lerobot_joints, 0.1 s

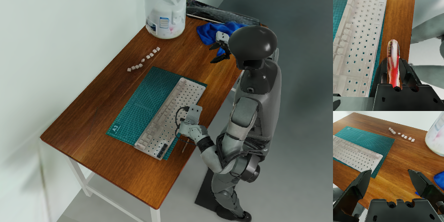R joints -6 -21 -42 -29 -14 52 80, 234 -275 124, 73 33 -60, 37 -93 -5, 82. L joints -16 44 -24 -27 8 36 -65, 187 64 35, 3 -63 -77, -100 -4 -1, 22. Camera -23 787 1185, 25 -53 -81, -91 -41 -1
{"right_j1.pos": -6.0, "right_j2.pos": -20.7, "right_j3.pos": -42.3, "right_j4.pos": -29.3, "right_j5.pos": -14.2, "right_j6.pos": 51.7, "right_j7.pos": 80.4, "right_grip.pos": 100, "left_j1.pos": -15.5, "left_j2.pos": 43.5, "left_j3.pos": -24.0, "left_j4.pos": -27.0, "left_j5.pos": 7.9, "left_j6.pos": 36.0, "left_j7.pos": -65.0, "left_grip.pos": 27}

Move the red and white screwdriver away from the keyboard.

{"right_j1.pos": -6.0, "right_j2.pos": -20.7, "right_j3.pos": -42.3, "right_j4.pos": -29.3, "right_j5.pos": -14.2, "right_j6.pos": 51.7, "right_j7.pos": 80.4, "right_grip.pos": 100, "left_j1.pos": -14.7, "left_j2.pos": 43.2, "left_j3.pos": -24.7, "left_j4.pos": -24.7, "left_j5.pos": 8.3, "left_j6.pos": 33.3, "left_j7.pos": -64.0, "left_grip.pos": 15}
